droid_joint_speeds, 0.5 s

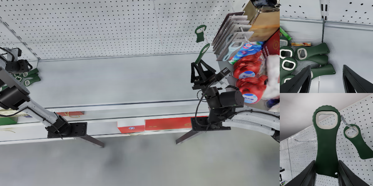R joints 67 26 15 46 32 -8, 164 -240 370, 76 43 49, 57 -80 -19, 35. L joints 41 104 79 -42 18 31, 351 640 110, 48 2 -87, 11 -99 4, 52. Camera -187 -3 928, 39 -1 -92, -4 -100 -1

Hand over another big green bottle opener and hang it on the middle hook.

[-0.20, -0.21, 0.03, -0.24, -0.14, -0.11, 1.00, 0.17, 0.25, 0.31, -0.33, -0.23, 0.35, 0.46]
